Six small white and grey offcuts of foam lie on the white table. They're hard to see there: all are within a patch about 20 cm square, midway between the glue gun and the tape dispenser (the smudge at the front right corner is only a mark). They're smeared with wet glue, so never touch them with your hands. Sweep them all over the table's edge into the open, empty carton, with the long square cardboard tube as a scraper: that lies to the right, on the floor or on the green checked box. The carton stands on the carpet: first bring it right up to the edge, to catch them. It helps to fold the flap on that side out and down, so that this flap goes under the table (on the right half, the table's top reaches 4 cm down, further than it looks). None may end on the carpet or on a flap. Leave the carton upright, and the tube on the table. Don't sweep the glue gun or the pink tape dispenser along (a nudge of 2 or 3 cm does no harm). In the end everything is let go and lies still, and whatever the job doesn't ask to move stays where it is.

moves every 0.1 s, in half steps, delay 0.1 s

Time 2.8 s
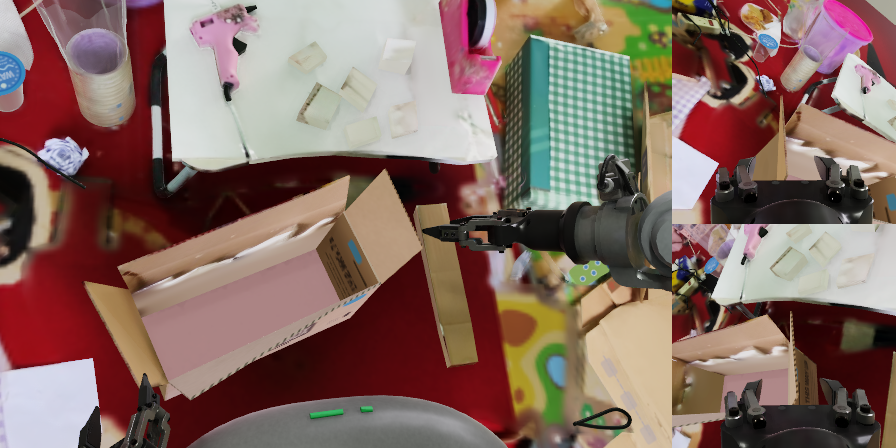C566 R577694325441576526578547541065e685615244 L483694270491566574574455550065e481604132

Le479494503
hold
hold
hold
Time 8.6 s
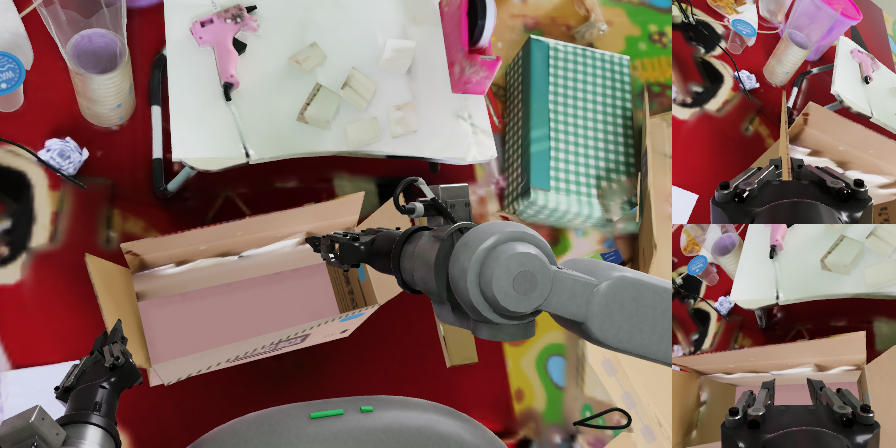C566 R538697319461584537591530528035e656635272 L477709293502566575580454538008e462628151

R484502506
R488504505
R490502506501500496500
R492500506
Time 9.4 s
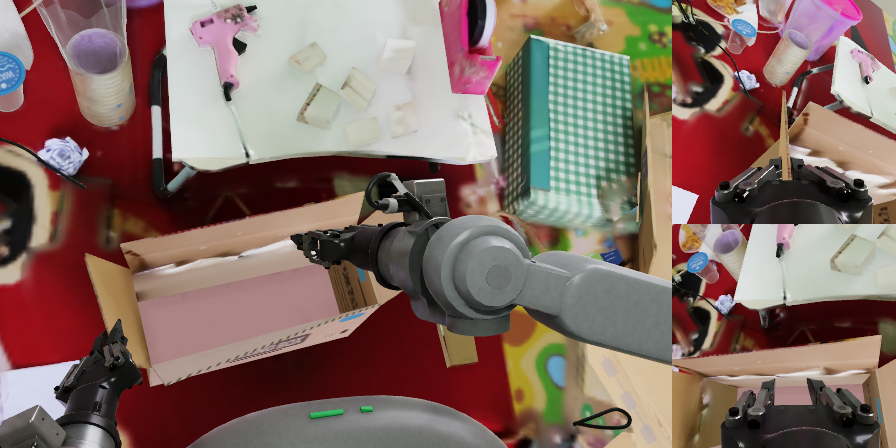C566 R533698320462585537591528529035e651637275 L477709293502566575580454538008e462628151

R503500505
R503500505
R503500505
R503500505
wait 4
R497526512500502500500
R496554524
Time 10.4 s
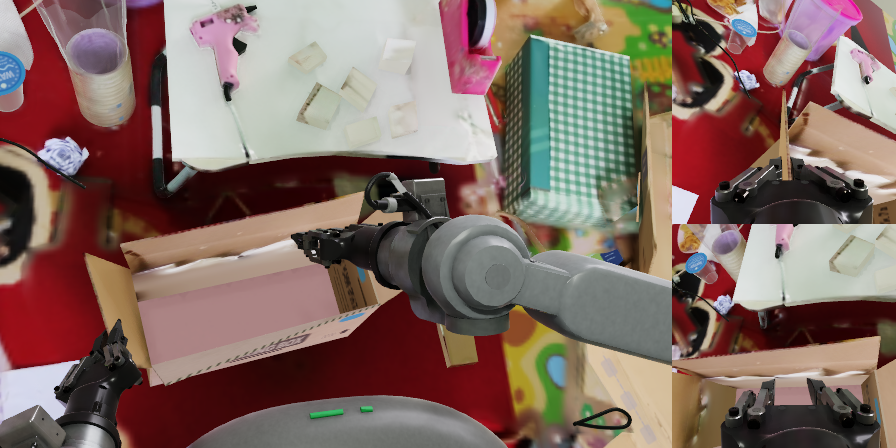C566 R533698321463585538592528529035e650637275 L477709293502566575580454538008e462628151

R492568531498504500500
R491564537
R490544531
R490536539
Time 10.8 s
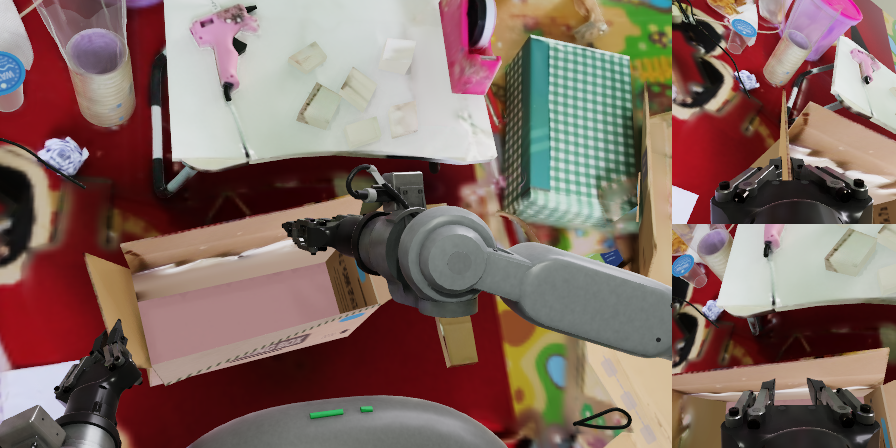C566 R532709328463585539592528527035e646639276 L477709293502566575580454538008e462628151

R482532553
R489520543
R489530534
R486546538
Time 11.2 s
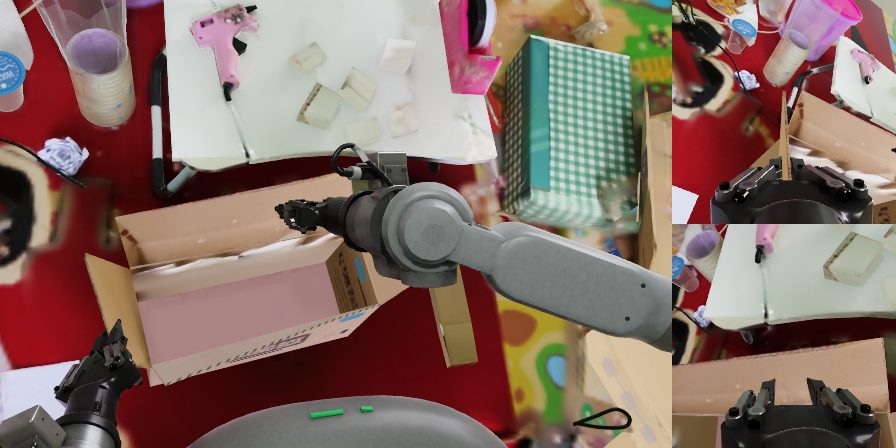C566 R529715337463585539592528527035e642640278 L477709293502566575580454538008e462628151

R493538527
R497546514
R493560511
R499548504
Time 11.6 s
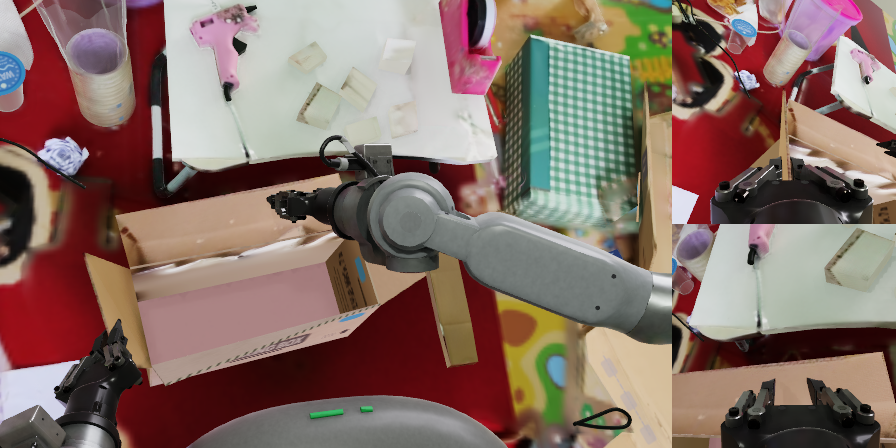C566 R527724343463584539592528527035e638641279 L477709293502566575580454538008e462628151

R503522495
R501506496
R509464498
R519424497e534472511
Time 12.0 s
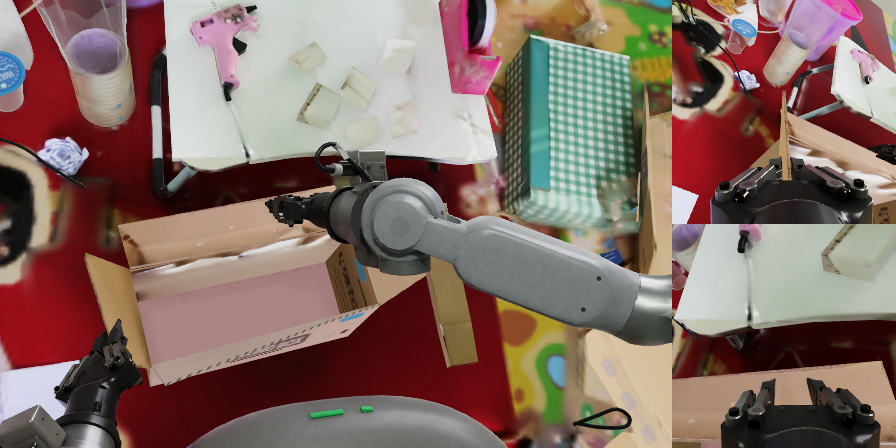C566 R528727343464585538592527527035e637641279 L477709293502566575580454538008e462628151

R521390505
R525384506
R531392500500500500500
R538400495499500498500
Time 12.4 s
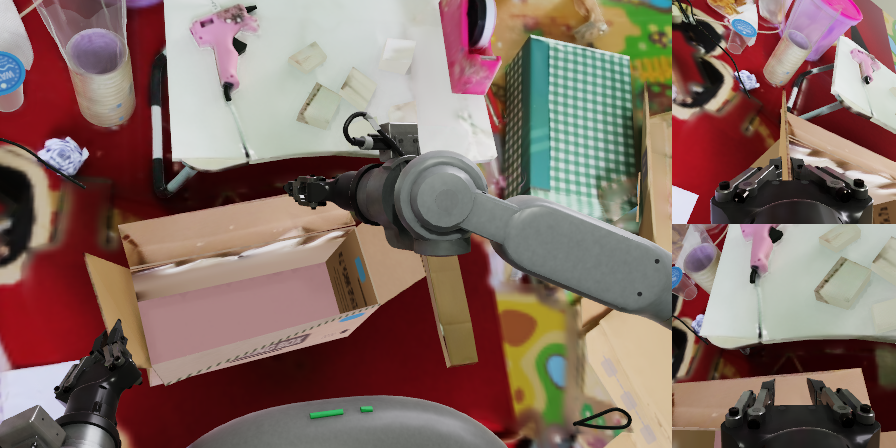C566 R533708342464585538593527526035e644635281 L477709293502566575580454538008e462628151

R550436484496500493500
R560468474492502490500
R559488470490502489500e536460503
R561490472490502489506e538456505
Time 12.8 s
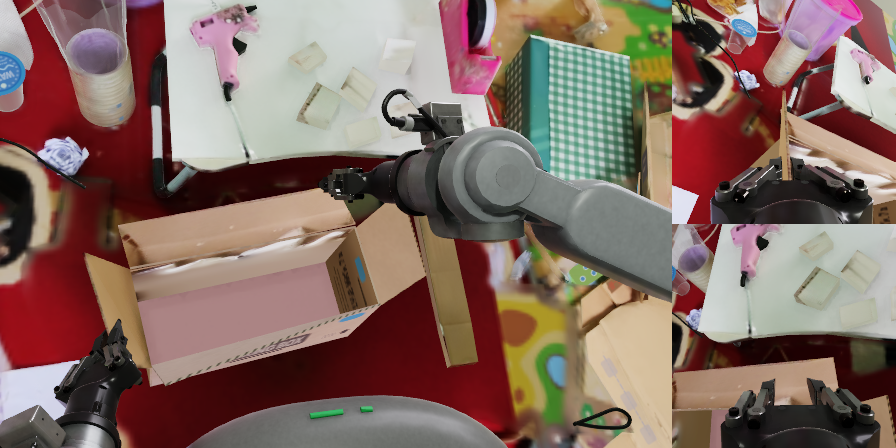C566 R543696338469589534594523524035e651629282 L477709293502566575580454538008e462628151

R568498468491502487506
R569504464489502487500
R545502476492500490500
R545500478492500490500e523458506
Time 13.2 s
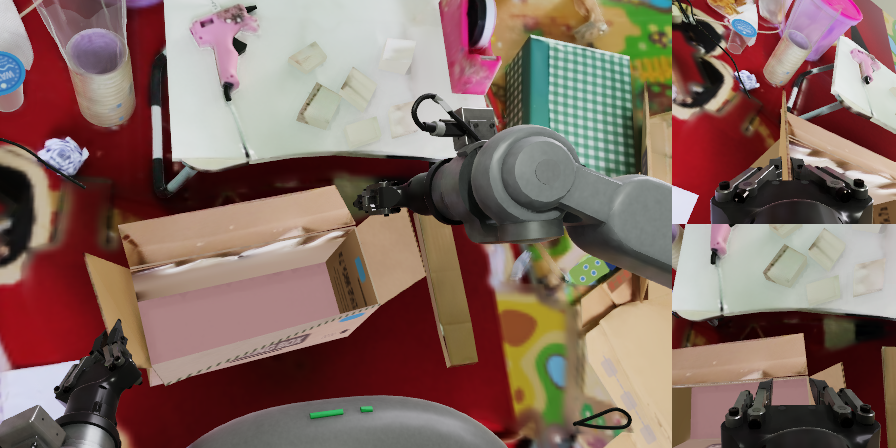C566 R555696332478593528596517521040e657622282 L477709293502566575580454538008e462628151

R556500467488502489500e532448506
R572502467489502487500
R550506473494500490500
R548502475494502490507
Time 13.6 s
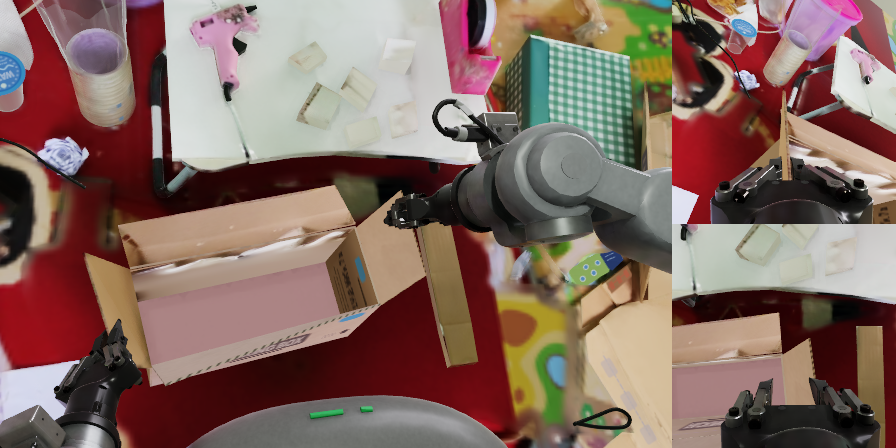C566 R566696327485597521597511520040e662615282 L477709293502566575580454538008e462628151

R558500467488502489507e525452500
R568500466489502487505e529440501
R551502478494502490500
R547506469490502491500
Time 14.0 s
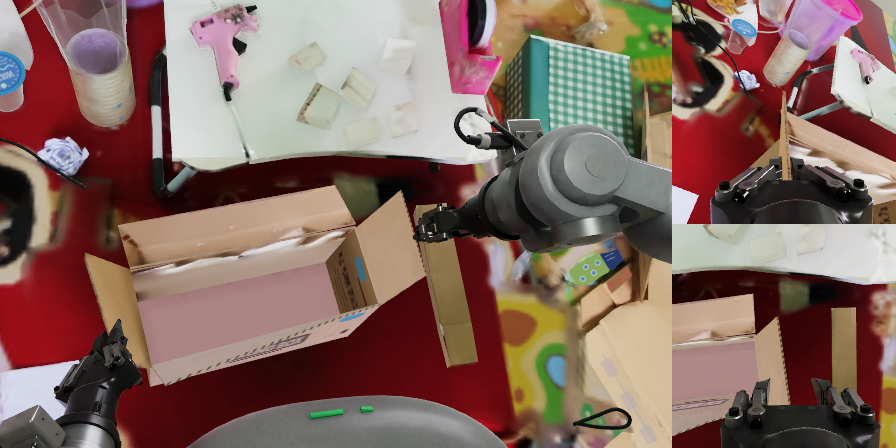C566 R577695322493599516598504518047e667607281 L477709293502566575580454538008e462628151

R558502467488502489500
R568500466489502487500e522454493
R546500474492500492500e514450501
R546510472492502490509
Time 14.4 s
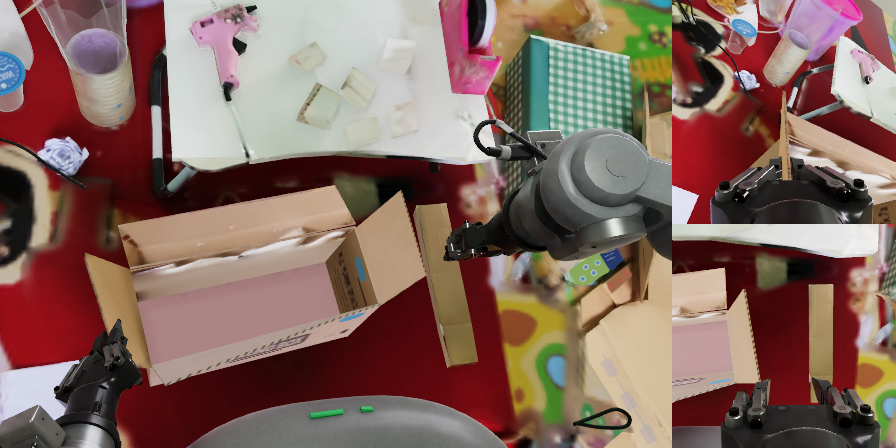C566 R587695316500600509599498517047e670602280 L477709293502566575580454538008e462628151

R556518458487502486509
R564518458487502486506
R555528460487502486511e503472505
R550540459485504484510e492474516
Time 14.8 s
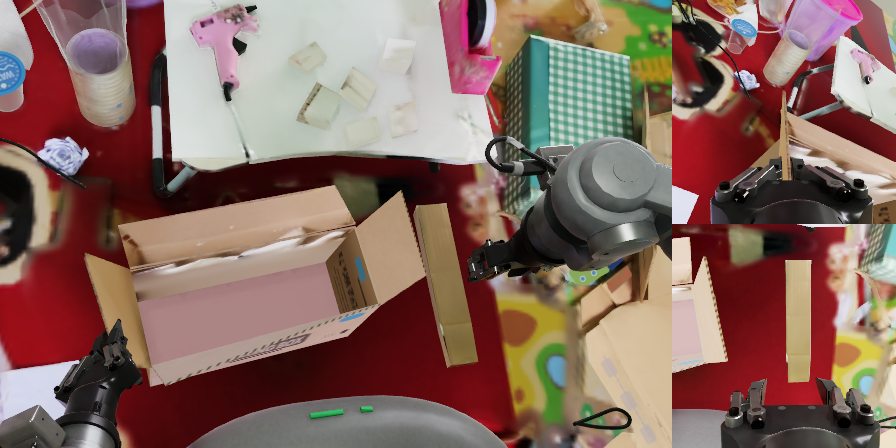C566 R598699309509600501598491516057e672599279 L477709293502566575580454538008e462628151

R548548456485502484507
R528532470490500489500
R523536473492502492510e485492517
R527548468490502489510e480494524
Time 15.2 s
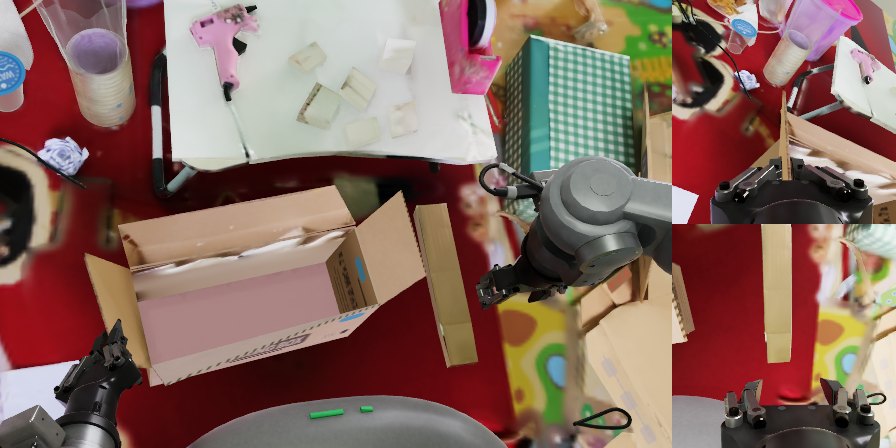C566 R606706303518598493597483516067e670596281 L477709293502566575580454538008e462628151

R539558458487502486507
R521536472492500492500
R510544486495500495506
R504562493497500497506e471514526
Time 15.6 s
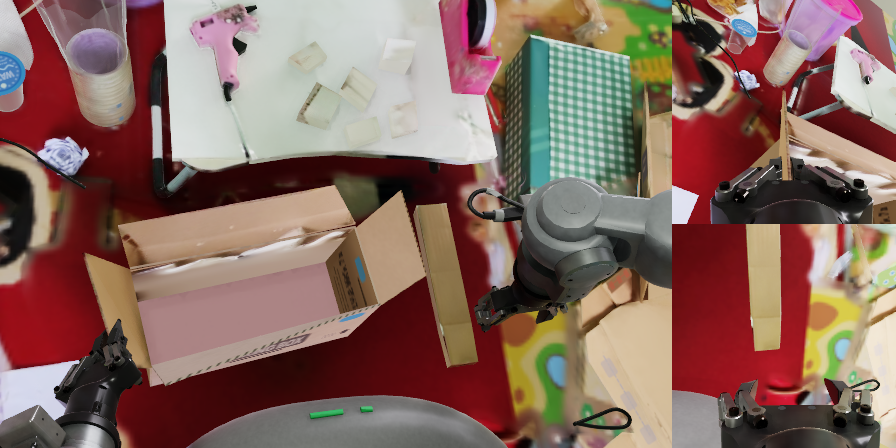C566 R611715297525596487596477516076e667598284 L477709293502566575580454538008e462628151

R506572485495502497500e467520525
R506572493497500495505
R499568498
R497558497
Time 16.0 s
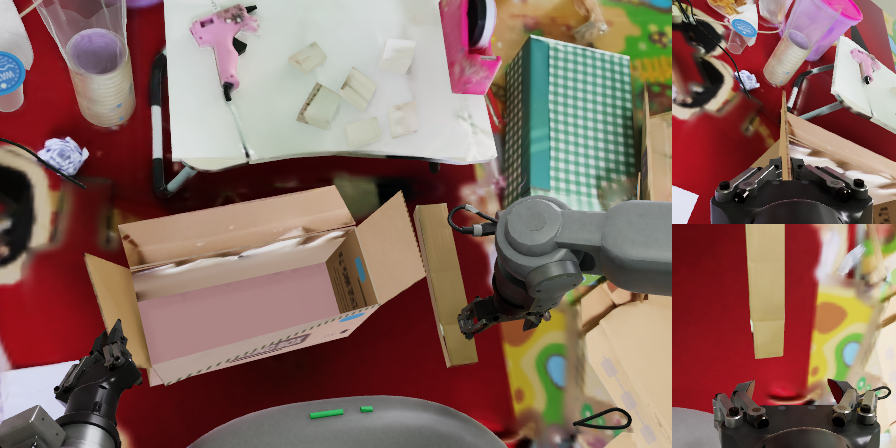C566 R612729296527595486596476516082e661602288 L477709293502566575580454538008e462628151

R496546499
R497532497
R497526497
R497524497
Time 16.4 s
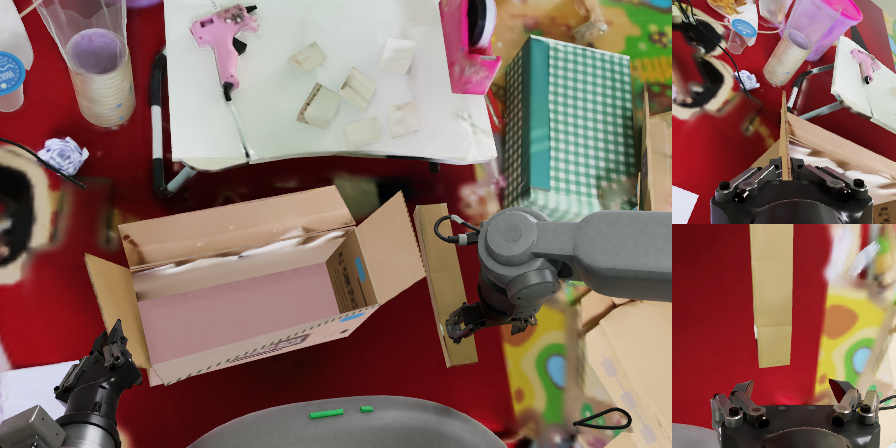C566 R611737297527595485596475516084e658607289 L477709293502566575580454538008e462628151

R499522498
R499520498
R499518498
R497518495
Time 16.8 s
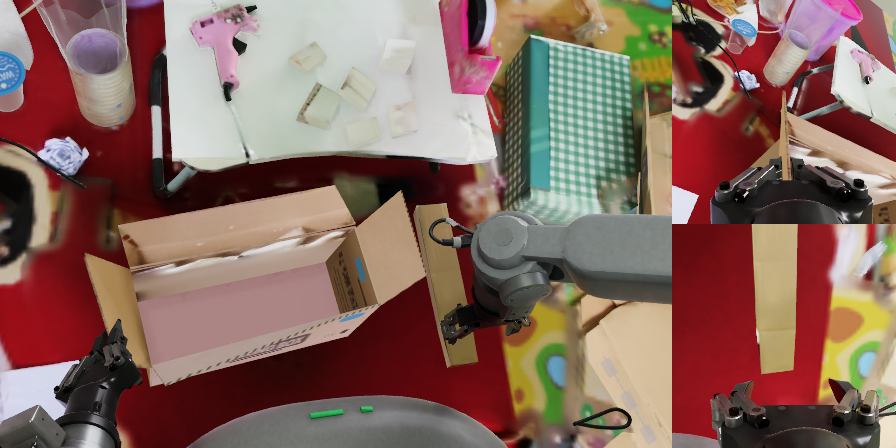C566 R611741297527595485596475516084e656609290 L477709293502566575580454538008e462628151

R497516495
R497516495
R499510498
R499504496
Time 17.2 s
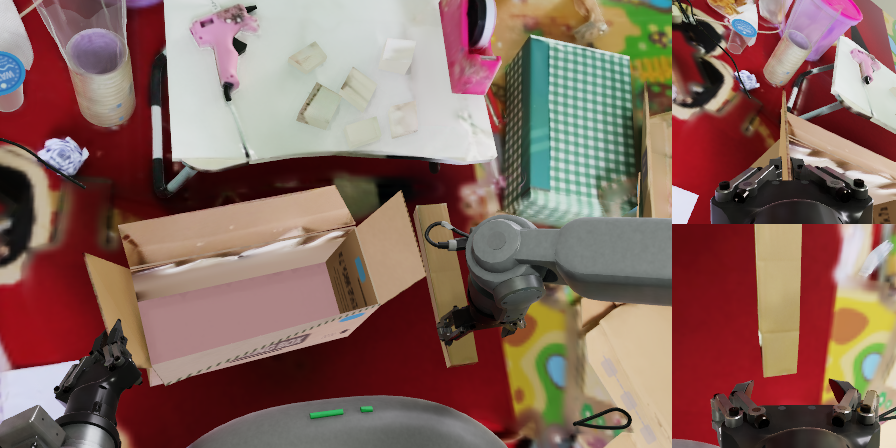C566 R610743297527595485596475516084e655611290 L477709293502566575580454538008e462628151

R499502496
R499502496
R499502496
R499502496
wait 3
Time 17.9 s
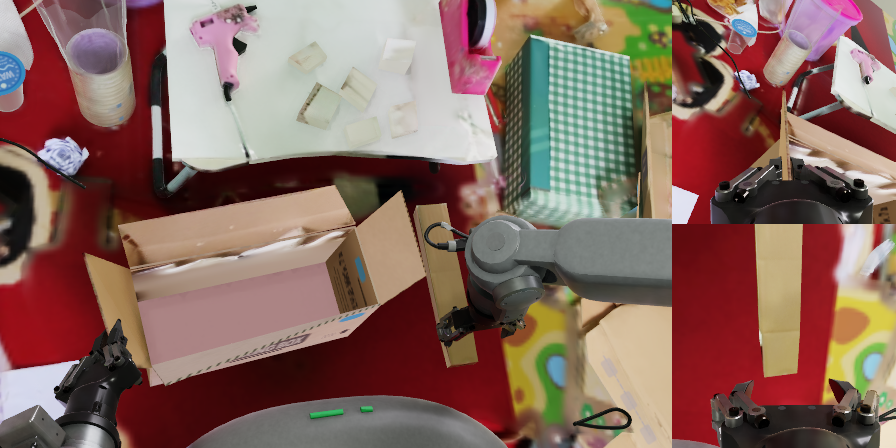C566 R610744297527595485596476516084e654612290 L477709293502566575580454538008e462628151

hold
R500524500
R500550498
R505566495
R507568496
R507548498
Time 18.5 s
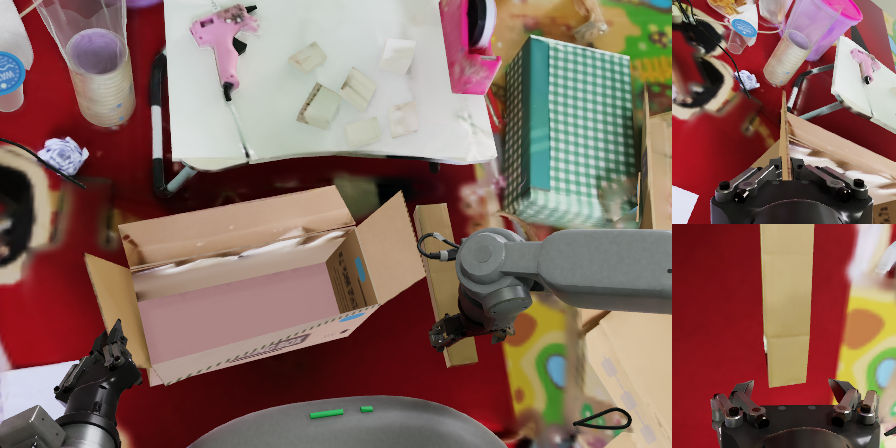C566 R611754296526595485596476516084e651617290 L477709293502566575580454538008e462628151

R511542497500500500484
R514550495500500500484
R514540493499500498462
R507522498500500500470
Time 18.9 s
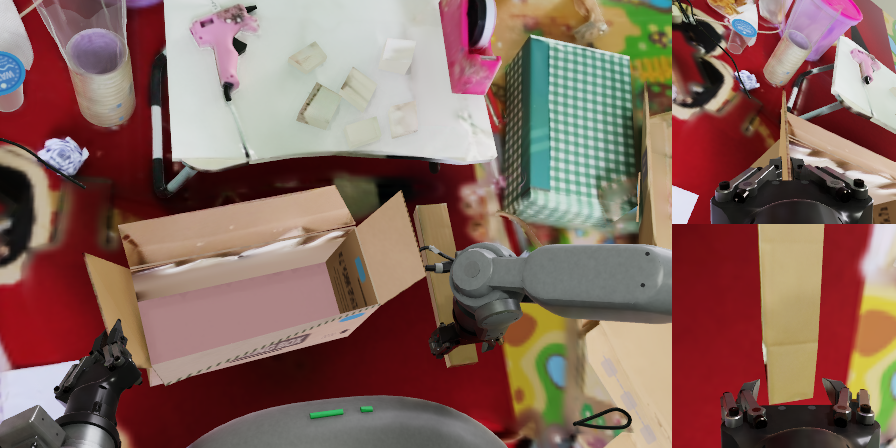C566 R613764294526595485596476516066e648622289 L477709293502566575580454538008e462628151

R501506504502500500469
R501502502500502500482
R500502502500502500485
R501502502500500500485
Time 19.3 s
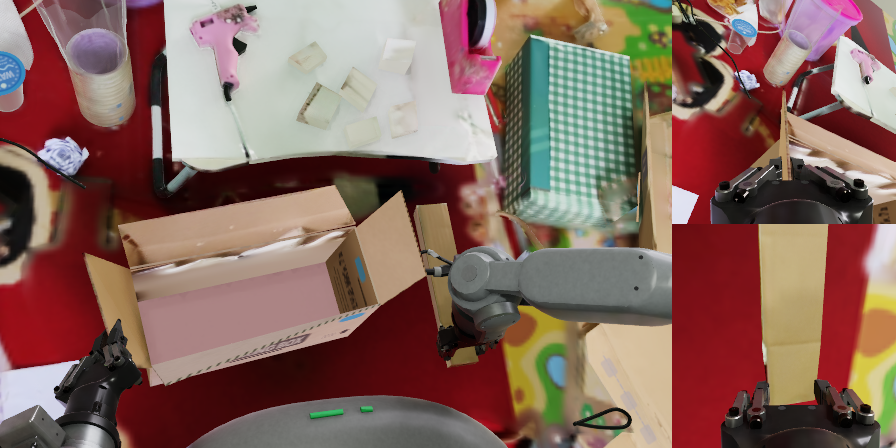C566 R613765294527595485596476516045e647623288 L477709293502566575580454538008e462628151

R500502502500500500485
R500492500
R500482498
R502444490
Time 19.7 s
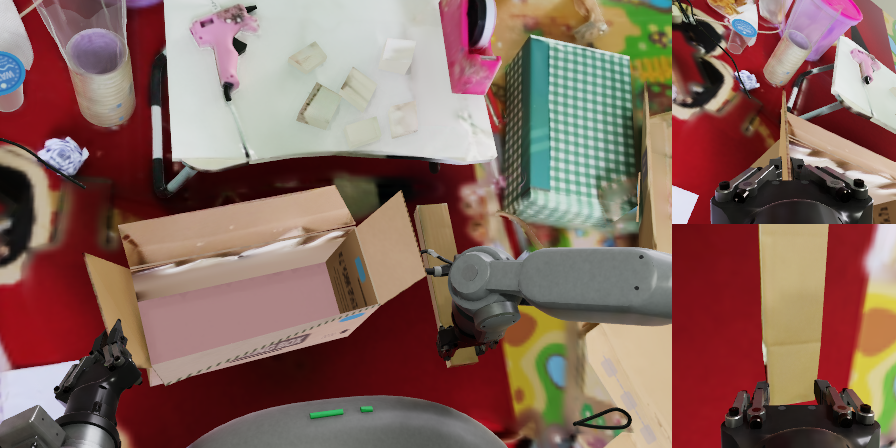C566 R613765294526595484596476516045e648622288 L477709293502566575580454538008e462628151

R503412486e545442503
R502394484
R503388480
R501386480
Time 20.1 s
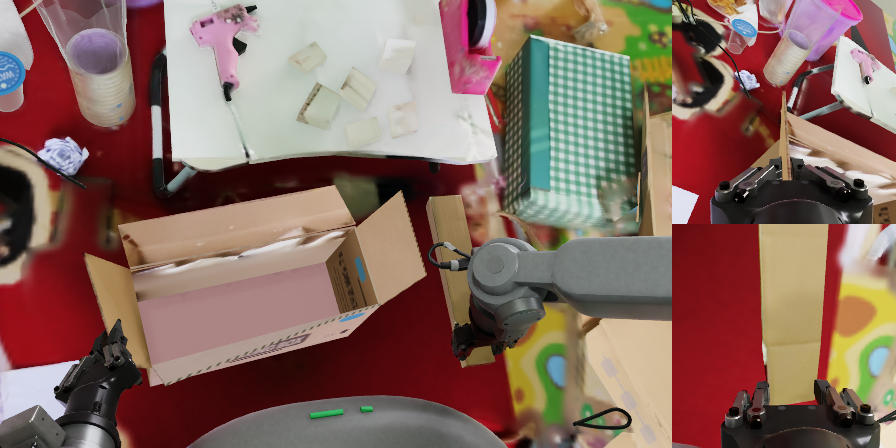C566 R614747291527595485596475516045e656612288 L477709293502566575580454538008e462628151

R500386484
R496384491e550446473
R497384497e544448474
R493384502
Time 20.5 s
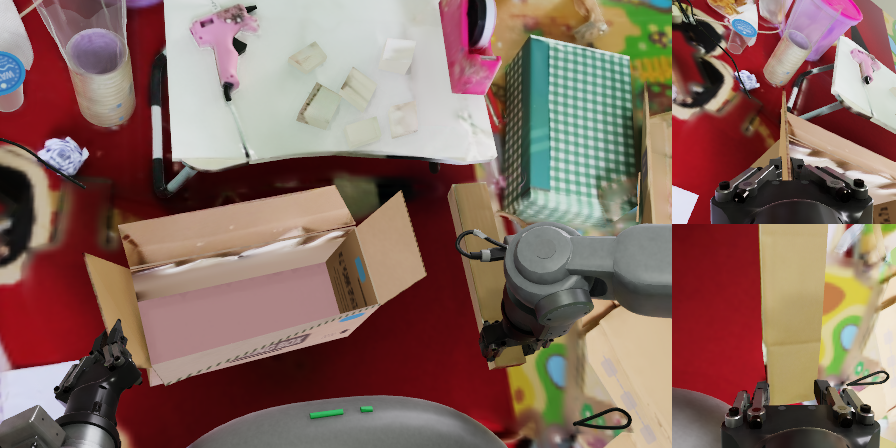C566 R614724288527595484596475516045e665600285 L477709293502566575580454538008e462628151

R495382505
R495398505
R495414505
R497448503e501448502
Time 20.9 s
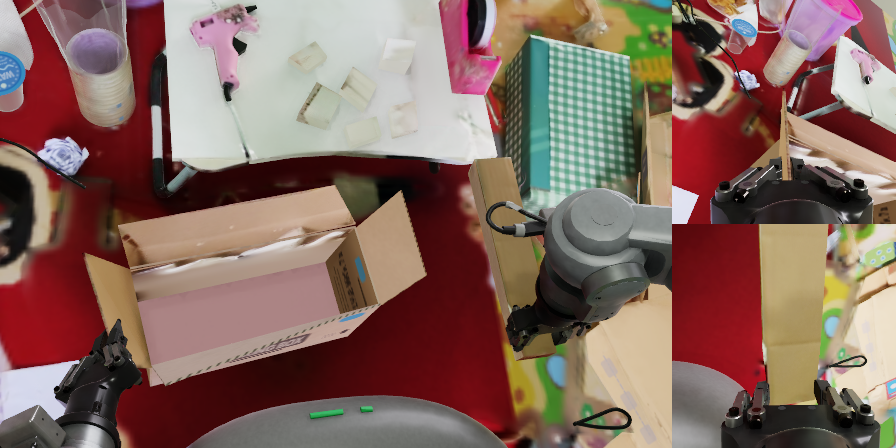C566 R613702288527595484596476516045e671590282 L477709293502566575580454538008e462628151

R499476506e493452513
R504494499
hold
hold
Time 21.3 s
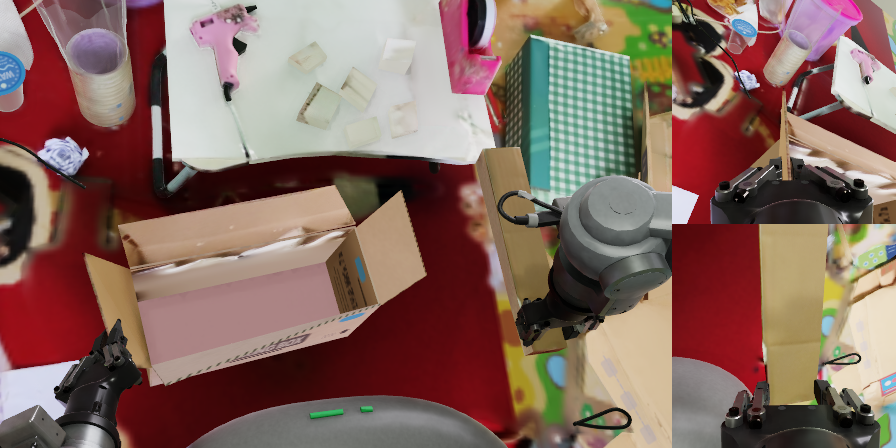C566 R613697288527595485596476516045e671583283 L477709293502566575580454538008e462628151

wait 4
R503486528500490498490 L502496500
R505472555501480496490 L502494500500500498494
R507466572503478495490 L508496502504502491494
R505468571503476495490e468446529 L513496505506502485494
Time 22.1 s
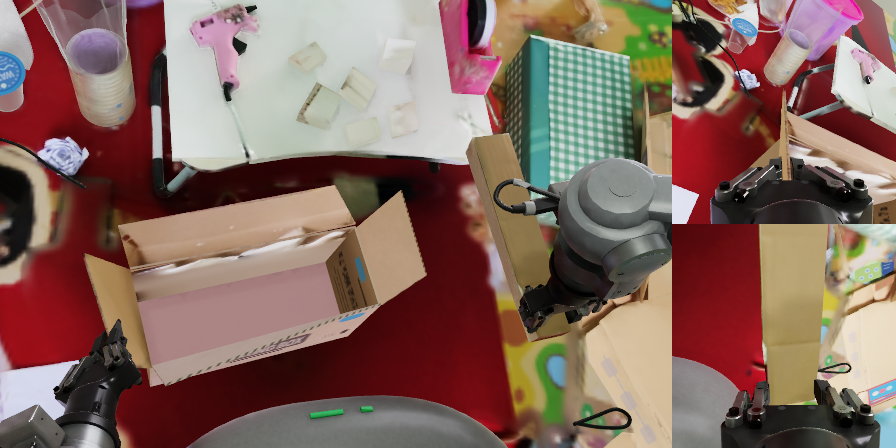C566 R614694294529595487593474525045e669580285 L478710292504566575580453538008e462628151

R505468571503476495490e462434529 L510494509506500485494
R509480546501486494490 L504492507504500491494
R508484543501486494490 L509494513507500487494
R504480557501478494490 L516496517509502480494
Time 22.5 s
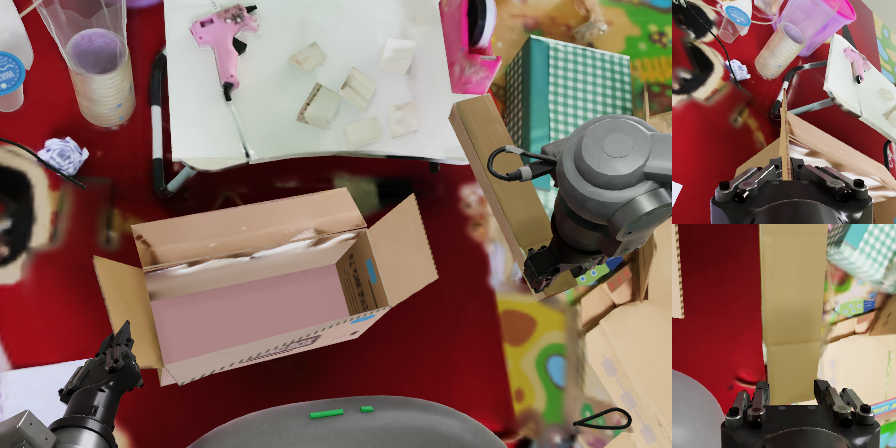C566 R614688306533594493588472538045e661568289 L480710293511563577575444536008e462627151

R500474574503476495490e353326541 L516500517510500476494
R511482548502484492490e371358529 L507496514507500487494
R524486551504484484490e369398520 L507498514505500487494
R503496561504480491490 L514498520509502480494
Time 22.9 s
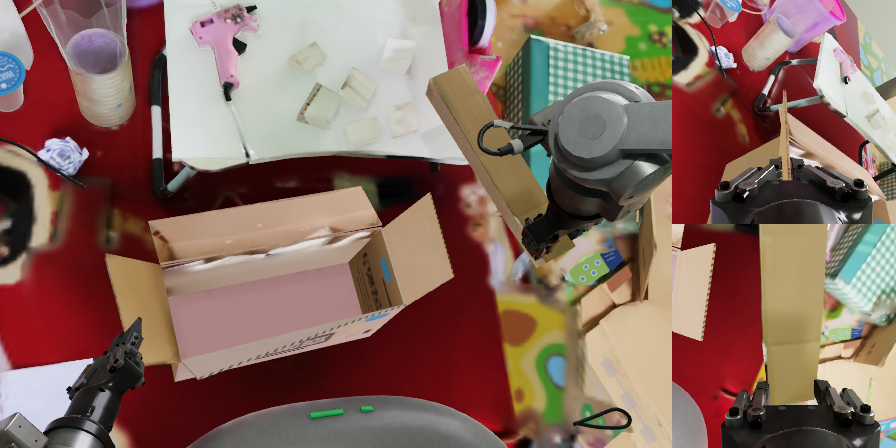C566 R613685317535594499582470549044e642547295 L484712294520558579567433533008e462629152

R494490579506474491490 L515502520510502478494
R500494549504484493490e408464504 L509500515505500487494
R499492551504484491490 L511498515505500487494
R488498563503480495490 L518498519509502480494
